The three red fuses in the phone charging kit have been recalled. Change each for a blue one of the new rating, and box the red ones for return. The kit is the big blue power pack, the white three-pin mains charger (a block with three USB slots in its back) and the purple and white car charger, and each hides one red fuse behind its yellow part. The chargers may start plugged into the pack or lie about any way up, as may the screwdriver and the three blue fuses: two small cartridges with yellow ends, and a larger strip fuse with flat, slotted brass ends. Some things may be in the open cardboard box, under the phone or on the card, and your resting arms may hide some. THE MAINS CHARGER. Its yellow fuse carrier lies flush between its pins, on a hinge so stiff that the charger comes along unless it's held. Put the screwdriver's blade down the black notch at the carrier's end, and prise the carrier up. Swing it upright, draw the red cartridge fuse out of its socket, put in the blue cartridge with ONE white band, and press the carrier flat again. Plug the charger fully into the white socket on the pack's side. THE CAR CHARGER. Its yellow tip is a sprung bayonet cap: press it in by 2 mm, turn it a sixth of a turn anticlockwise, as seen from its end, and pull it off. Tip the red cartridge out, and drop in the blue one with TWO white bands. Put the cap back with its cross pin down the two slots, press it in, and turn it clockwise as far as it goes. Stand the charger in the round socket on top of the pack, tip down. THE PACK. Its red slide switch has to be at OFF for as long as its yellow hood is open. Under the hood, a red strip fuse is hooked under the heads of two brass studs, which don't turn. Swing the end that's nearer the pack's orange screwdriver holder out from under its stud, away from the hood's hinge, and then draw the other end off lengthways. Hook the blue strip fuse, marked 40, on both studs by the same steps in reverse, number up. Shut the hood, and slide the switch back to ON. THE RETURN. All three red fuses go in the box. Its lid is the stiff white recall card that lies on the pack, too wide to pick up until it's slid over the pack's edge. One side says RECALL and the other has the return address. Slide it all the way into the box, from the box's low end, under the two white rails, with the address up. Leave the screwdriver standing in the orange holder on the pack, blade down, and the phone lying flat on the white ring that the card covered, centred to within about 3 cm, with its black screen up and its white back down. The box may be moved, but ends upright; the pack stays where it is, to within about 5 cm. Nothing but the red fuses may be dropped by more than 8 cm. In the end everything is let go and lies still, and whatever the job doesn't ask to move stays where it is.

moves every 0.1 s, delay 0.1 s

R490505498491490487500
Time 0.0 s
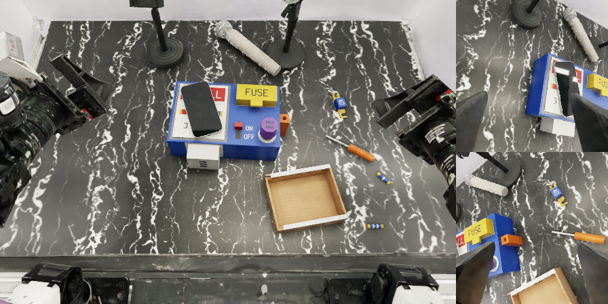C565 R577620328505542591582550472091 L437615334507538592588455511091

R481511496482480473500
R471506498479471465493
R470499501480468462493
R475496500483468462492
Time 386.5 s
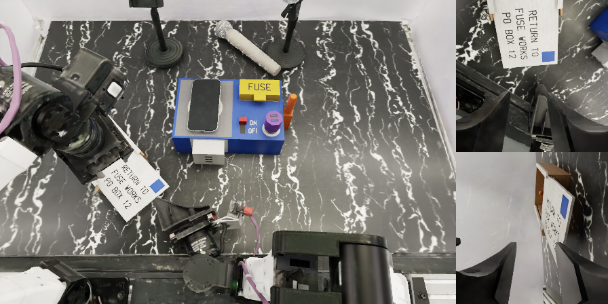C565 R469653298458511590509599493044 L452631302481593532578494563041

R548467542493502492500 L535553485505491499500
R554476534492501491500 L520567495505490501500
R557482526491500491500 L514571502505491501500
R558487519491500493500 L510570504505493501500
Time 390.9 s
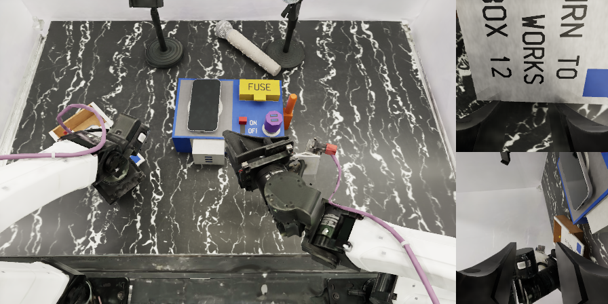C565 R502630319467521592510598482044 L437676310468591525572506569041

L503492523505502496500
L506492521505502495500
L508492519505503495500
L509492518505502495500
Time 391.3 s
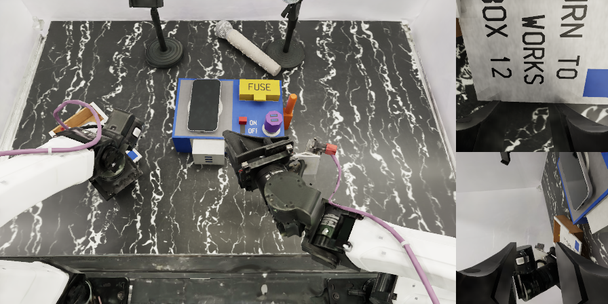C565 R502630319467521592510598482044 L436676311468592525572507569041

L509492518506502496500
L509492518506502496500
L507493516505502496500
L505495511503501497500
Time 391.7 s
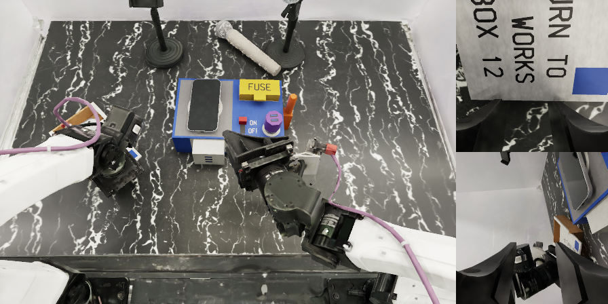C565 R502630319467521592510598482044 L438674314471591528573503568041

L503498505
hold
hold
hold
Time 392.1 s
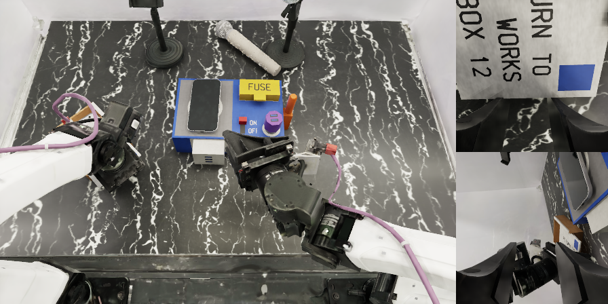C565 R502630319467521592510598482044 L438674316472591530573500568041

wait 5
L495500504
L491500510
L487500514
L485499518
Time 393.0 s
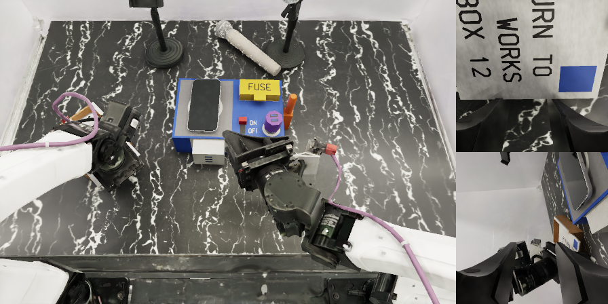C565 R501631319467521592511598482044 L436674317472592528573502569041

L486498518502500500500
L487498518
L487498518
L487498517
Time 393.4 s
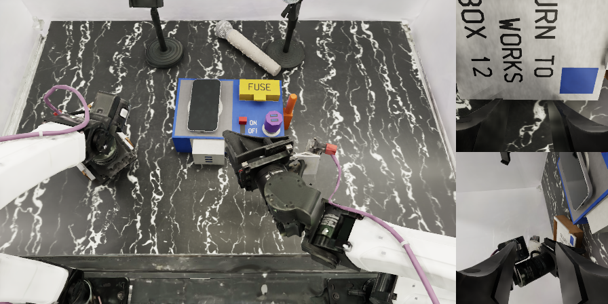C565 R501631319467521592511598482044 L432674321471592528572502570041

L488498516501501499500
L490498514501500499500
L494498511
L497498507
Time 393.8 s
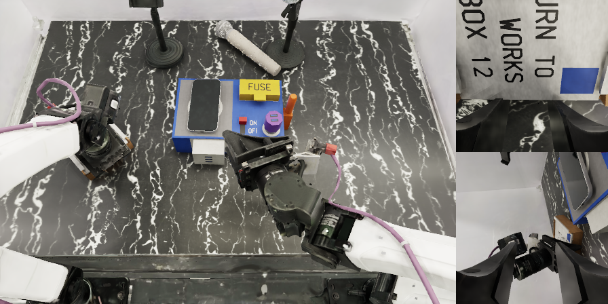C565 R501631319467521592511598482044 L428674325471592527571501570041

L499498505
L499498505
L499498505
L499498505
L499499504
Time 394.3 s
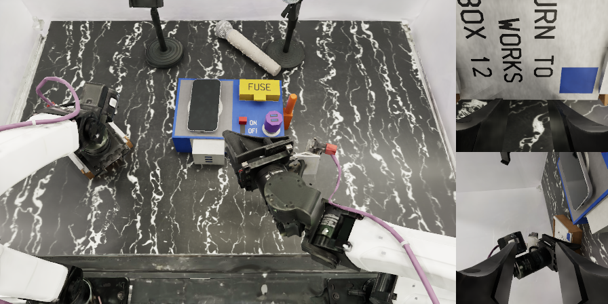C565 R501630319467521592510598482044 L428674325472592528572501570041

L499499503
L499499502
L500500502
hold
